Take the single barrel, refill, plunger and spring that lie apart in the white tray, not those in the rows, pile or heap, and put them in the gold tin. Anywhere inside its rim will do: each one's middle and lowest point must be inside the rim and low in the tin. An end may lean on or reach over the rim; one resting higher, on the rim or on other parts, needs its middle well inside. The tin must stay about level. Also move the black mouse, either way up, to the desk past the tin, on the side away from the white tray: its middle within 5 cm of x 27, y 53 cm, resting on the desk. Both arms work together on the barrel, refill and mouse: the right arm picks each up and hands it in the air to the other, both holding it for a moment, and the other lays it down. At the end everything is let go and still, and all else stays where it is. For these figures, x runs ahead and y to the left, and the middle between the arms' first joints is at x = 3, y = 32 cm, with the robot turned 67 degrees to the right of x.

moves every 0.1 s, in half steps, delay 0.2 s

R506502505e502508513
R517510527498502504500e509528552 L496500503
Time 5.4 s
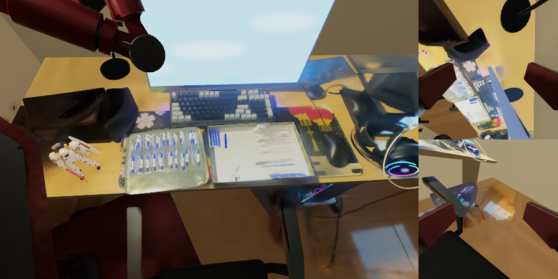C559 R561644205584535542553469421092e441628125 L433589390500600501524499597092e466576354

R533514558500506509500e523550600 L496500503
R542512596502504514500e537562645
R540502636502496517500e551556680
R530482676506486519500e560540702
R512456707508476520500e565516714
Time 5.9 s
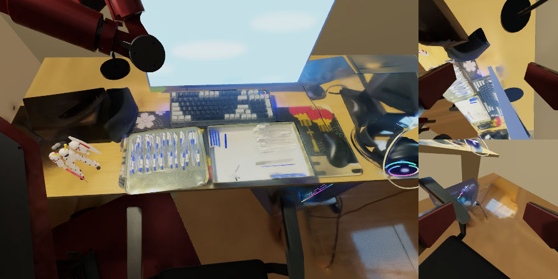C559 R569648223580544541555474421092e448635150 L433589390500600501524499597092e466576354

R490432720510468516500e561490703
R472408720510462512500e555470689
R458400694508462506500e543458660
R454408650507468504500e528458620
R470438588504478500500e518472570
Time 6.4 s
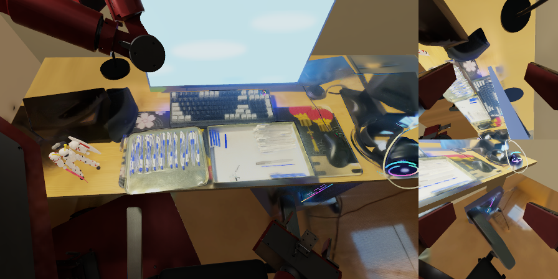C559 R566630276559550564578487439092e462636195 L433589390500600501524499597092e466576354

R485474537503490499500e506488528
R494494511
R495498504
R496498503
R496498503
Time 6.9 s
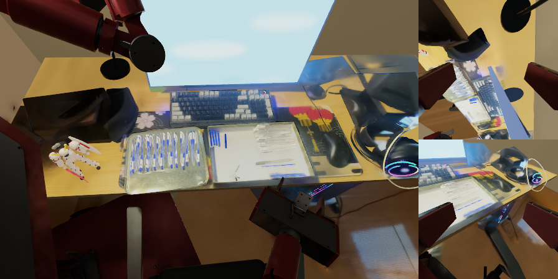C559 R562623288552549570583488446092e466631209 L433589390500600501524499597092e466576354

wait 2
R499502506e504498505
R499508524497496505500e511494514
R496516547497492510500e524486528
R492520568495490513500e531480536
R485524585493486517500e540474545
R477524601491482518500e545466553
R465524610488480519500e548458559
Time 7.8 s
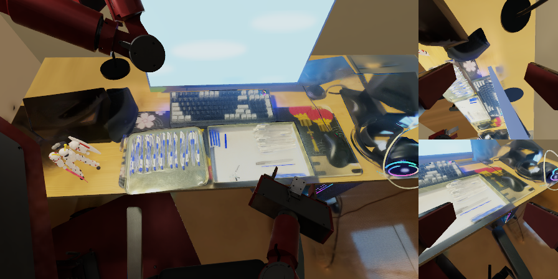C559 R560628301541556572588495453092e472627216 L433589390500600501524499597092e466576354

R454520614484478519500e548448563
R445518611479476518500e549440566
R435514604476476517500e547434565
R428512591473476513500e544430563
R426512574470476509500e537426560
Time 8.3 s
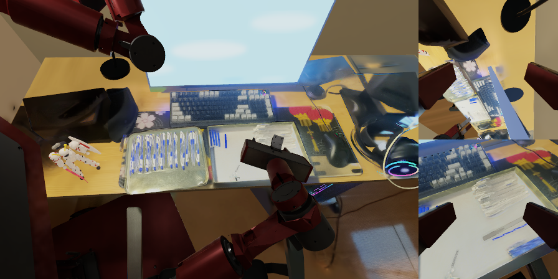C559 R547635330515573566596505472092e484613232 L433589390500600501524499597092e466576354

R426512556467476508500e532424555
R431510537467480503500e526426550
R438508520466482500500e520428544
R446508504465484498500e516430540
R458506494469486495500e509436534
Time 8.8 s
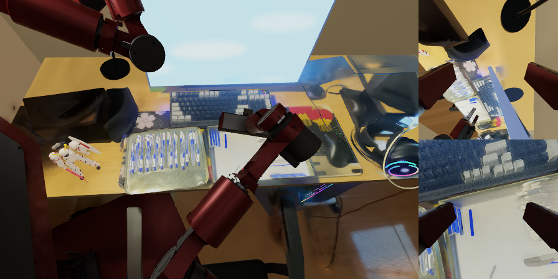C559 R528639343499591542599506490092e492595245 L433589390500600501524499597092e466576354

R468504488473488495500e506446528
R476504485478492495500e505456521
R485502485482496495500e502468514
R494500490490498497500e500482509
Re501494503
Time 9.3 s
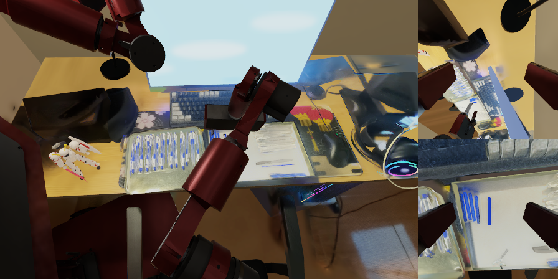C559 R520641340500598519600501498092e494582252 L433589390500600501524499597092e466576354

hold
hold
hold
hold
R500504500500500500460
R500508500500500500460
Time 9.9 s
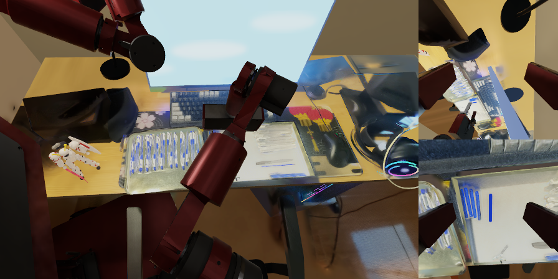C559 R520641340500598518600500498092e494580253 L433589390500600501524499597092e466576354

R502508501500500500460
R502506501500500500461
R502506501500500500480
R503506499500500500493
hold
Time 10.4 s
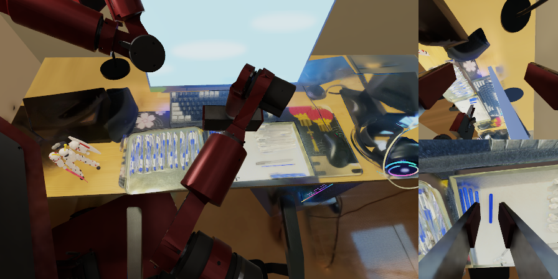C559 R520643340500598518600500499020e494580253 L433589390500600501524499597092e466576354

R500504500
R500506500
R500506500
R500506500
R502506501e489496503
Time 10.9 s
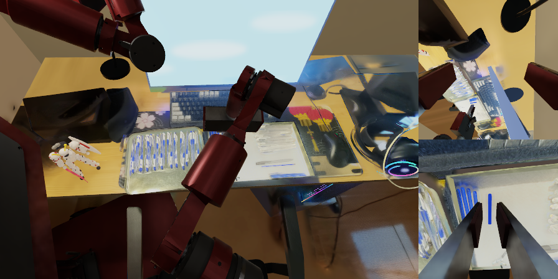C559 R520644340501598518600500498018e494580253 L433589390500600501524499597092e466576354

R502506501e489496503
R497506501
R500506500
hold
hold
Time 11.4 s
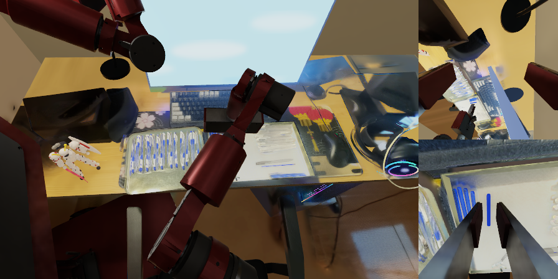C559 R521645340500598518600500498018e493580253 L433589390500600501524499597092e466576354

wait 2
R500508500
R500518500
R500518500
R500514500
R500510500
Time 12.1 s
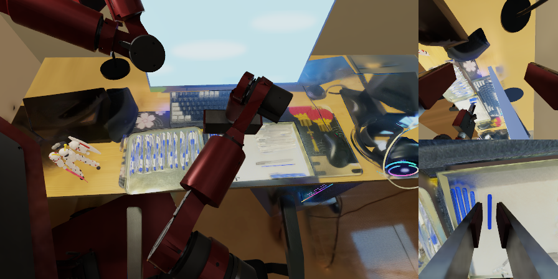C559 R520648340500598518600500498018e493581253 L433589390500600501524499597092e466576354

R500510500
R503512499
R501512498
R500506500
hold
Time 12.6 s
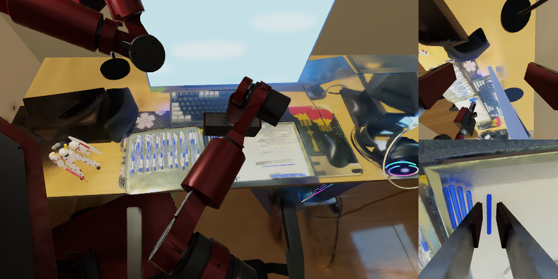C559 R521651340500598518600500498018e494581253 L433589390500600501524499597092e466576354

R500500500500500500491
R500500500500500500491
R500500500500500500489
R500502500500500500490
hold
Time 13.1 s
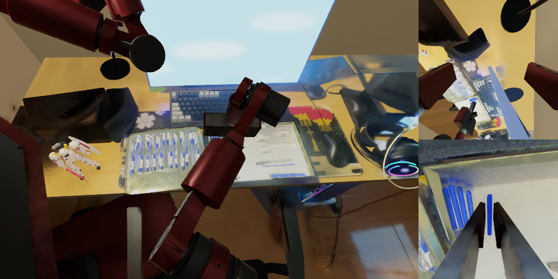C559 R520651340500598518600500498005e494581253 L433589390500600501524499597092e466576354

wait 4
R500490500
R500480500
R500478500
R500478500
R500478500
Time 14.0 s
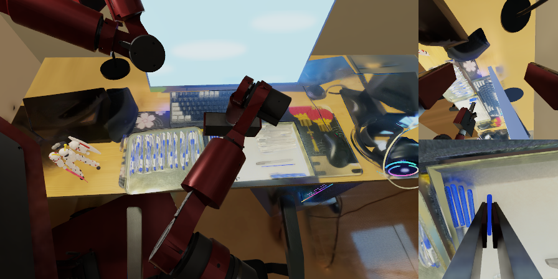C559 R520649339500598518600500498005e493581253 L433589390500600501524499597092e466576354

R500478500
R500476500
R500476500e487490507
R500478500e487488507
R496476503
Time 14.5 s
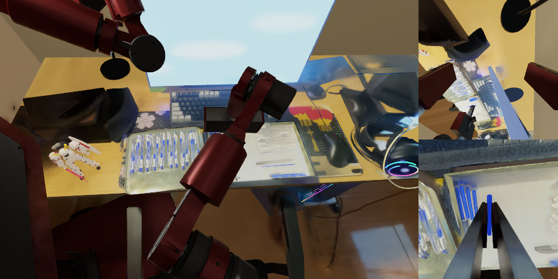C559 R521642339501598517600500498005e493580253 L433589390500600501524499597092e466576354

R499486502
R500496500
hold
hold
hold
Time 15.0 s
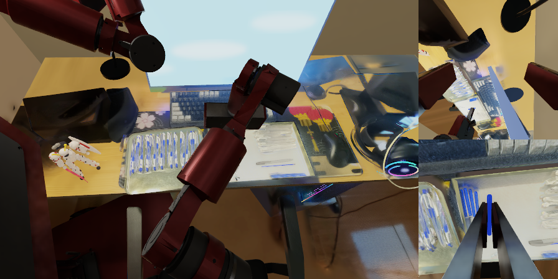C559 R521640339500598518600500498005e491579254 L433589390500600501524499597092e466576354

hold
R501500498500502500496e501502498
R508502488500510500496e498514495
R512506477499522502496e494530490
R511508465497530501496e489542486
R504508457498534499496e483554480
R494510450498536499496e478566473
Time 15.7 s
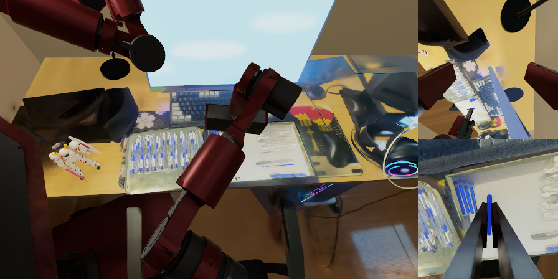C559 R523640335502599517599500484005e490585252 L433589390500600501524499597092e466576354

R480510447498536499496e475566469
R464508443499536497496e471570465
R449508442501534498496e466570462
R436508444502530501496e464564461
R428506447502524501496e463558463
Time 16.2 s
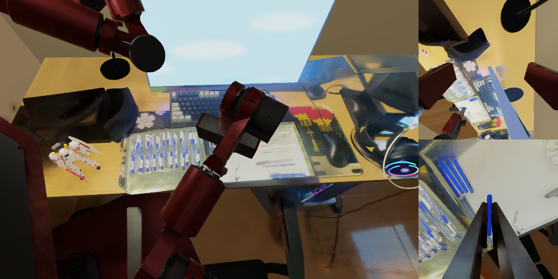C559 R516642321509599514588498452005e483600244 L433589390500600501524499597092e466576354

R427504451502520501496e465550464
R433504456502516501496e471540469
R445504467500510500496e477530475
R467502481e487516486
R486502493e494508495
